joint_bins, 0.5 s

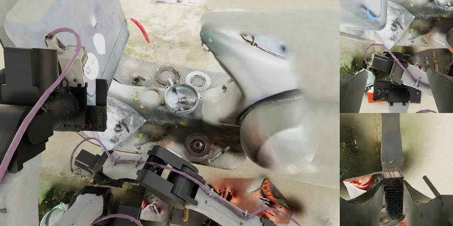R joints 76 152 111 -35 10 -16, 156 244 -114, 22 17 -96, 97 -1 22, 28. L joints 6 53 97 -89 0 0, 144 245 349, 71 7 -70, 10 -100 0, 87. Camera -116 6 811, 54 10 -84, 18 -98 0

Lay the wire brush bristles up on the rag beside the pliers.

113 95 55 170 115 58 0 128 128 128 128 128 128 255
